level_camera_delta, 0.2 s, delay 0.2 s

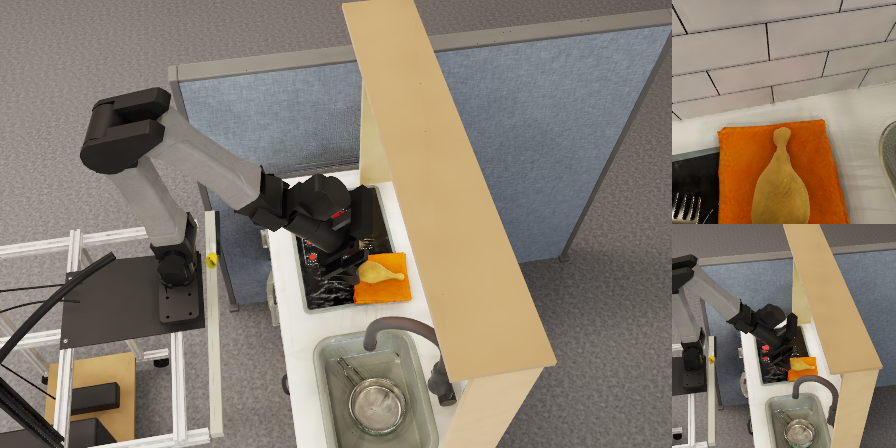R 27 1019 645, 72 69 -3, -4 0 -100, 56. Camera 1124, 0 81 59, 100 1 0

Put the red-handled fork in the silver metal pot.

R438468552501507513494
